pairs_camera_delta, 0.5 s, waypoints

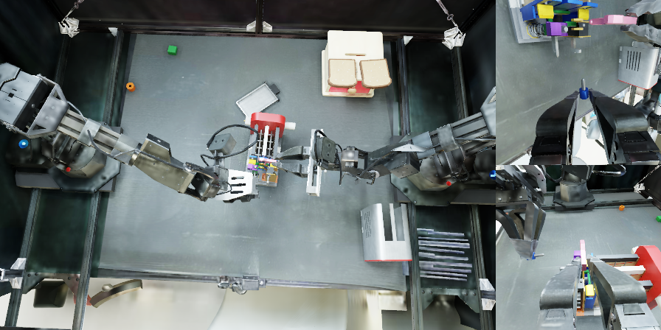R 66 -9 893, -96 -6 27, 13 -96 25, 6. L 12 71 896, 61 17 77, 79 -9 -61, 10. Camera 1035, -1 -26 -97

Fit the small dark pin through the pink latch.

R: position x=+1 y=+5 z=+6 rotation rx=+2.6 ry=+1.3 rz=-0.3 grip=-6 | L: position x=+1 y=+0 z=-1 rotation rx=+0.0 ry=+0.0 rz=+0.0 grip=-10
